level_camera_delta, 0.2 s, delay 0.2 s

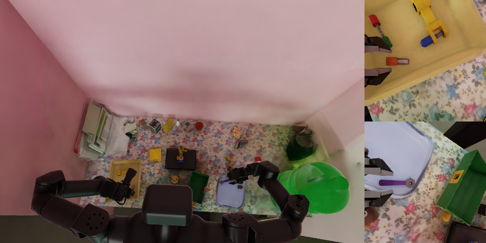R 307 1359 202, -44 89 -13, -29 0 96, 28. L -312 1360 130, 3 100 9, 92 1 -40, 28. Camera 1399, 0 92 40, 100 -1 0

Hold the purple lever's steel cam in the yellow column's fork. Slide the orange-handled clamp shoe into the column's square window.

R496509499500500500501 L500511499500500500498
